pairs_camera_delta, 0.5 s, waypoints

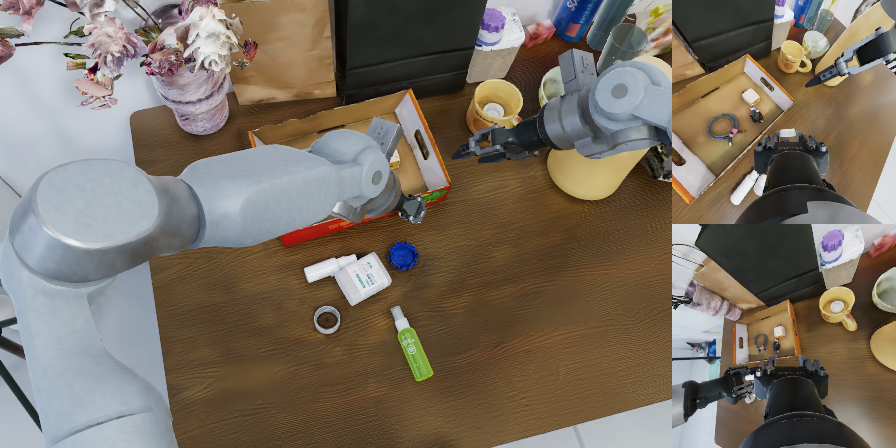R 216 -108 1020, -49 15 86, 87 5 49, 53. L 124 -19 1045, 39 16 91, 84 34 -42, 37. Camera 1047, 0 -41 -91

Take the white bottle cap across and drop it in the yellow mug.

R: position x=-30 y=+59 z=-35 rotation rx=-2.1 ry=-12.5 rz=-1.9 grip=+1 | L: position x=+7 y=-1 z=-27 rotation rx=+22.2 ry=+20.5 rz=+20.9 grip=-7
